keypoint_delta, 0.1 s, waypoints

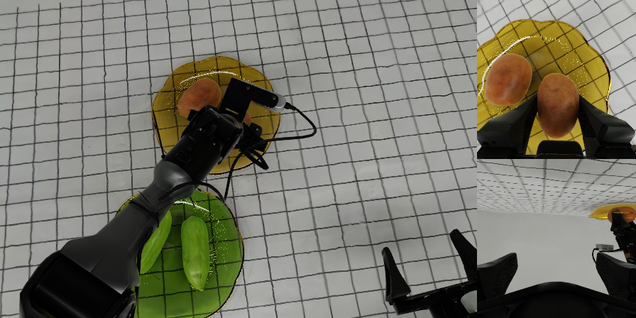R 270 608 65, -22 23 95, -97 5 -24, 100. L -14 710 299, 11 90 41, 92 7 -39, 59. Camera 748, -1 95 32, 100 1 0

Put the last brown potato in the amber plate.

R500500500500500500500500500 L499503500466497515539503486
